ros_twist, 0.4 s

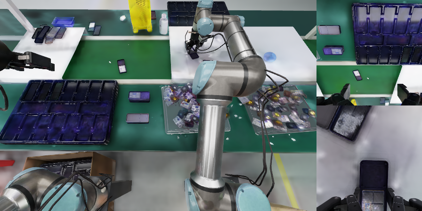R 868 -237 67, 0 0 -100, -33 95 0, 52. L 374 370 436, 49 1 -87, -1 100 0, 88. Camera 77 2 762, 46 0 -89, 0 -100 0

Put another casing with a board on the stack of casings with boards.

right_twist: {linear: {x: 0.000, y: 0.000, z: 0.061}, angular: {x: 0.00, y: 0.00, z: 0.00}}
right_gripper: {position: 0.012}
left_twist: {linear: {x: 0.000, y: 0.000, z: 0.000}, angular: {x: 0.00, y: 0.00, z: 0.00}}
left_gripper: {position: 0.088}
